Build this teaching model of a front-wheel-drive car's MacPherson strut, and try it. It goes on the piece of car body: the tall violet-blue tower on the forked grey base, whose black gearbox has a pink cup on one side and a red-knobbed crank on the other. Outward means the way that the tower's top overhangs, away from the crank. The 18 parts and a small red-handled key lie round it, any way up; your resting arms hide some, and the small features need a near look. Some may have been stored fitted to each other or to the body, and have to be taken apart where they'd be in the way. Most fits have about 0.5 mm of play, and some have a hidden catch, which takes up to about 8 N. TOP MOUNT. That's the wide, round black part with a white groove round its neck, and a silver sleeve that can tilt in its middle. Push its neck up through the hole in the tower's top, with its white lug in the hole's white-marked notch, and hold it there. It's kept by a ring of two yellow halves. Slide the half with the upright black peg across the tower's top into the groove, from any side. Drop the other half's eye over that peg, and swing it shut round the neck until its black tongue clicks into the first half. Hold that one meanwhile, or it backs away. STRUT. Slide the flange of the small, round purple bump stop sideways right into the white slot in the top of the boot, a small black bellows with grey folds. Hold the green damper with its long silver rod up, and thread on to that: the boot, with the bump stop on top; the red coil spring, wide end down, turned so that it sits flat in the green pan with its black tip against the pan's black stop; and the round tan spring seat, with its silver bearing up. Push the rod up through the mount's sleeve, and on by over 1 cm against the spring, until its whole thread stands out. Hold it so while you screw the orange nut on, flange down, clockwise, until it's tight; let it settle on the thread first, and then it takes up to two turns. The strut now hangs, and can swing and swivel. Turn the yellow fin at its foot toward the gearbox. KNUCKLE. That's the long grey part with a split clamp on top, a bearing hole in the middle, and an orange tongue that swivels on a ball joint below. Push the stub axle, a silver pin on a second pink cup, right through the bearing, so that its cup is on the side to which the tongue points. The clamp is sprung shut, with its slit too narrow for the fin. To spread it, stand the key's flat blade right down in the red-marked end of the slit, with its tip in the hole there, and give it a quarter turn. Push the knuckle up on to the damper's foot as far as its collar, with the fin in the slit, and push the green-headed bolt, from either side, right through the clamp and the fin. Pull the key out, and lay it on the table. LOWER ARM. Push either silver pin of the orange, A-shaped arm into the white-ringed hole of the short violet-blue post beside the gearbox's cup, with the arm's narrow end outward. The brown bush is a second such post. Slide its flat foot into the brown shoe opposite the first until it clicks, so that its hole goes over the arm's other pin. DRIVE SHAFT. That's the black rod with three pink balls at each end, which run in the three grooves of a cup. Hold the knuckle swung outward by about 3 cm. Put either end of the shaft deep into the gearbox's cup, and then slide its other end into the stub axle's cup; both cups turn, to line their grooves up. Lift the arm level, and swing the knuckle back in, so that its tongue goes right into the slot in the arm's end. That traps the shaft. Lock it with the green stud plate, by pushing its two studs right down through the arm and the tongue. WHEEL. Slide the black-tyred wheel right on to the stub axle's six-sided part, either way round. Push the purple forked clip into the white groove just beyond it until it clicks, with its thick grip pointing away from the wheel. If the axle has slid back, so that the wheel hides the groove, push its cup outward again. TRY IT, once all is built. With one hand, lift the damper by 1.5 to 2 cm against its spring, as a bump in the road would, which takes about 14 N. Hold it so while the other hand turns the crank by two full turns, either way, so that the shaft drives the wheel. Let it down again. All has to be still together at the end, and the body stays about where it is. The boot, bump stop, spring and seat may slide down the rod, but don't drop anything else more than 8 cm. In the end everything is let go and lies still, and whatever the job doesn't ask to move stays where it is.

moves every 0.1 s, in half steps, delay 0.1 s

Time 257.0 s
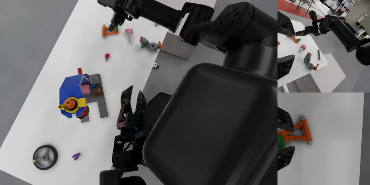C580 R458729389453587517532499595035e549642333 L497664283510540591570562465042e484630138

R495498498
R495498498
R495498498
R495498498
R496498500
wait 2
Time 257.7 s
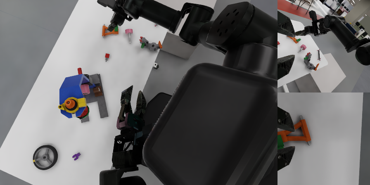C580 R458729389453587517532499595035e549642333 L497664283510540591570562465042e484630138

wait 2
R496510500
R491520500
R489528501
R488526502
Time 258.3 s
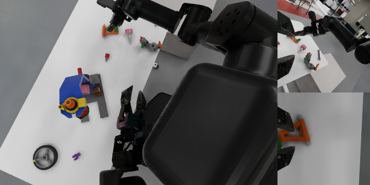C580 R456732390453586517532499595035e547642333 L497664283510540591570562465042e484630138

R488522502
R491514500
R494512501
R494514501
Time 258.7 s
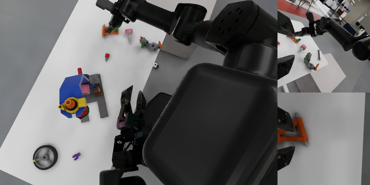C580 R454736390453586517532499595035e542641333 L497664283510540591570562465042e484630138

R493514499
R493512499
R494510501
R496512500
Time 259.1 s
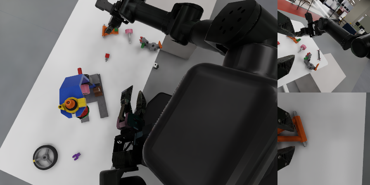C580 R453738391453586517532499595035e539640332 L497664283510540591570562465042e484630138

R499508498
R501504497
R501502497499498498465
R501502497499498498465
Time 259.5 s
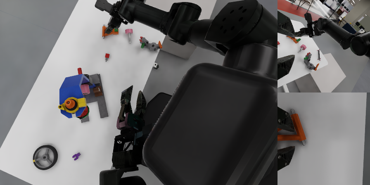C580 R452739391453586517532499595030e538640333 L497664283510540591570562465042e484630138

R502500499499500498475
R503500501499500498488
R503500501500500500488
R501500502500500500488
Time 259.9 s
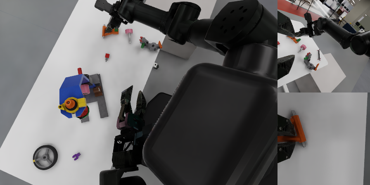C580 R452739391453587516532500595013e537639333 L497664283510540591570562465042e484630138

hold
hold
hold
hold
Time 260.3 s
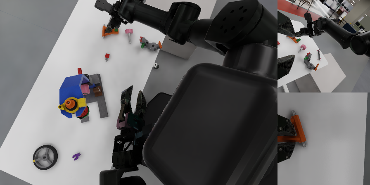C580 R452739391453587516532500595013e538639333 L497664283510540591570562465042e484630138

R502484499
R502468499
R513452523510500497490
R529446544519498494490
R538460557525498491490
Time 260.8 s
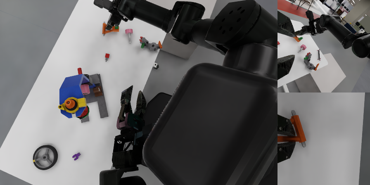C580 R454732393455587519532495595013e542640334 L497664283510540591570562465042e484630138

R543478561525498491490
R541490553522498490490
R539488554524498489490
R537484555526498490490
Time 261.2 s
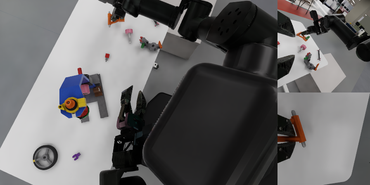C580 R463727405461586534530477593013e548640336 L497664283510540591570562465042e484630138

R534484550525498491490
R535482547525496491490
R535474551526496490490
R531478544522496490490
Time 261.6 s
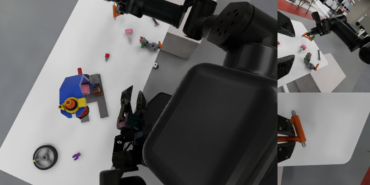C580 R470723416466580549526458587013e552640337 L497664283510540591570562465042e484630138

R532470549525496491490
R537458557533494489490
R538448561536494487490
R536448556535492485490
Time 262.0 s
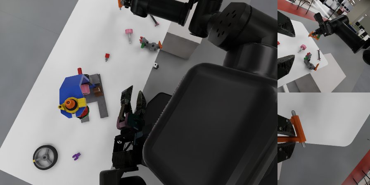C580 R478716428471571564520439577013e557639339 L497664283510540591570562465042e484630138

R533444551535492485490
R532440549536492487490e527498503
R526438543534492488490e526498502
R523438537533492489490
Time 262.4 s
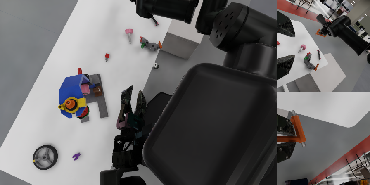C580 R484703439473555579508419559013e562637341 L497664283510540591570562465042e484630138

R516430532534490488490
R512430525536488487490
R508430518536488487490
R505430513533488486490
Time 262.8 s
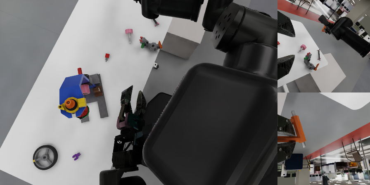C580 R487688446471535589498407536013e567635343 L497664283510540591570562465042e484630138

R499426507533488486490
R497424504534488488490
R493428495533486489490
R491430491532486487490
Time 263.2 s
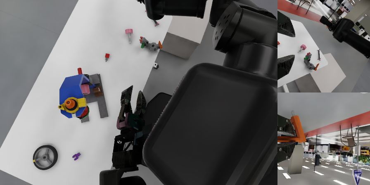C580 R487672447466515593487402511013e572632345 L497664283510540591570562465042e484630138

R487430484533486486490
R484430479534484488490
R480436472533482489490
R480438468532484487490
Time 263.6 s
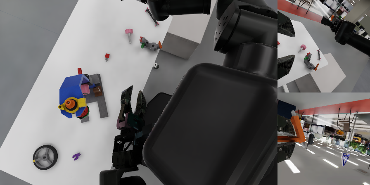C580 R484657444456496590478404485013e576628347 L497664283510540591570562465042e484630138

R475440459532484487490
R472440454533482489490e516486505
R472446449532480487490e516486505
R474450448530482488490
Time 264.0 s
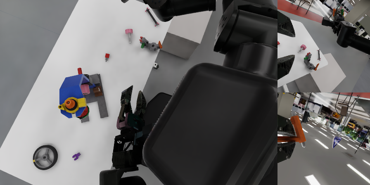C580 R478644436444480581473412460013e579624349 L497664283510540591570562465042e484630138

R485472469517490493490
R494494490
hold
hold
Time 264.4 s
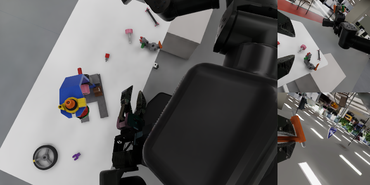C580 R476639431439475575472418450013e580622350 L497664283510540591570562465042e484630138

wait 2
R487480473513490495490
R475462447526482490490
R473464439528482489490
R475474438526482490490
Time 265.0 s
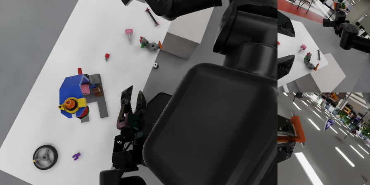C580 R472634424432469566474426438013e581619352 L497664283510540591570562465042e484630138

R482484455518488492490
R484488454517488490490
R479484441520484491490
R483488450517486493490
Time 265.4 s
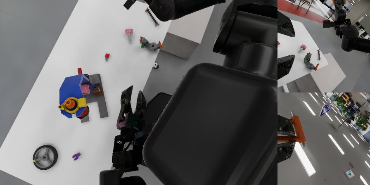C580 R468629412423464553477439424013e582616353 L497664283510540591570562465042e484630138

R485494449517486490490
R483494436522484490490
R486498446517488493490
R487502448516488491490
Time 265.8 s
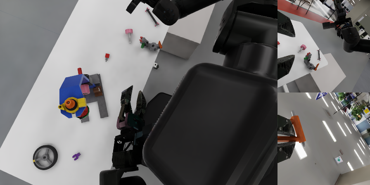C580 R464627400416462539482452414013e582613355 L497664283510540591570562465042e484630138

R486498437520484491490
R490500446517486493490
R492506445516486491490
R492506436519484489490
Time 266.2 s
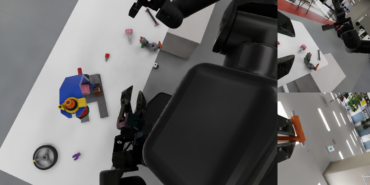C580 R461627388411463525489464407013e583611355 L497664283510540591570562465042e484630138

R493510442517486490490
R495514441516486491490
R495518434517484490490
R496516440516484491490
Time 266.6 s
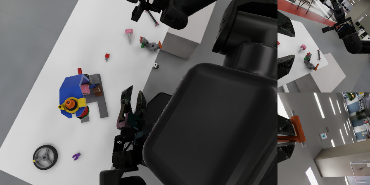C580 R460628374406466509498478402013e583608357 L497664283510540591570562465042e484630138

R497518442516484491490
R500522434519482489490
R500522443517486490490
R503522443516486491490
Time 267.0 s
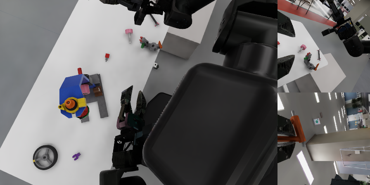C580 R459632361404472493510491401013e583606357 L497664283510540591570562465042e484630138

R506526437517484489490
R507526443515484490490
R510526444516484491490
R511530437517482490490
